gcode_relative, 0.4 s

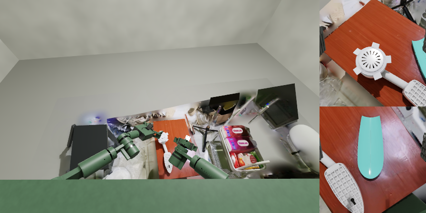R 499 -182 265, 37 -18 -91, -44 -90 0, 85. L 595 13 324, 54 -49 -68, -68 -74 0, 85. Base. Camera 114 2 1188, 62 -1 -79, 0 -100 0

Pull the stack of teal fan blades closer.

T1 G91 G1 X0.2 Y-0.1 Z-28.3
T2 G91 G1 X-0.7 Y0.0 Z-29.3
